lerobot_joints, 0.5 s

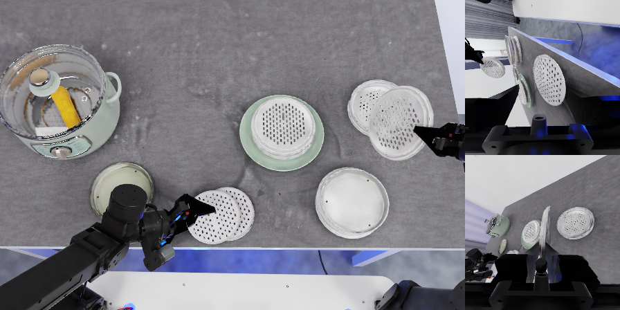R joints -33 84 67 -55 -55 -24, 322 -346 196, 59 59 -55, 23 -78 -59, 9. L joints -30 68 15 13 36 116, 192 82 52, 25 -81 -53, -15 50 -85, 87. Camera -1 -3 884, 37 2 -93, 0 -100 -2
{"right_j1.pos": -32.7, "right_j2.pos": 84.3, "right_j3.pos": 66.9, "right_j4.pos": -55.1, "right_j5.pos": -54.7, "right_j6.pos": -23.8, "right_grip.pos": 10, "left_j1.pos": -29.7, "left_j2.pos": 68.4, "left_j3.pos": 15.1, "left_j4.pos": 13.3, "left_j5.pos": 36.1, "left_j6.pos": 116.1, "left_grip.pos": 100}

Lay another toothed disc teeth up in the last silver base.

{"right_j1.pos": -32.7, "right_j2.pos": 84.3, "right_j3.pos": 66.9, "right_j4.pos": -55.2, "right_j5.pos": -54.7, "right_j6.pos": -23.8, "right_grip.pos": 0, "left_j1.pos": -29.6, "left_j2.pos": 64.6, "left_j3.pos": 17.6, "left_j4.pos": 6.8, "left_j5.pos": 36.1, "left_j6.pos": 116.5, "left_grip.pos": 15}
